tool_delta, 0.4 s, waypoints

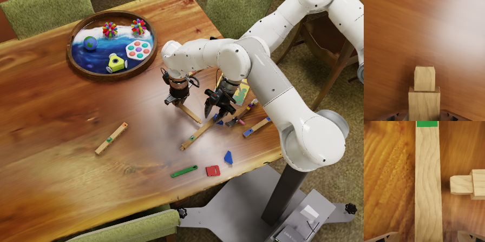R 114 1163 702, -35 86 -36, -70 1 71, 37. L -9 1161 773, 1 100 0, 71 -1 71, 18. Camera 1204, 0 86 51, 100 0 0

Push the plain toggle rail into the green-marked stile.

R497501506500500499501 L501499506500500500482
